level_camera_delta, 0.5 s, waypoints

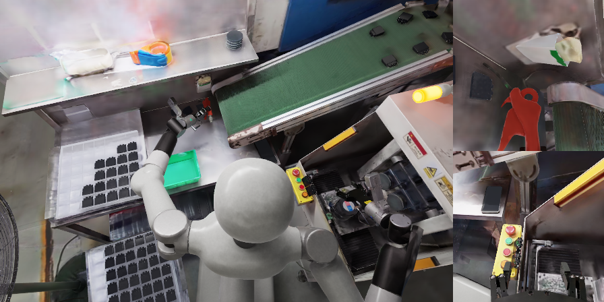R 493 981 344, -25 58 77, 95 -2 32, 69. L -115 1114 842, 54 43 72, 48 -86 16, 21. Camera 1224, -1 88 47, 100 1 0

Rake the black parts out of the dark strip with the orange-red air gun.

L506500492500500500479
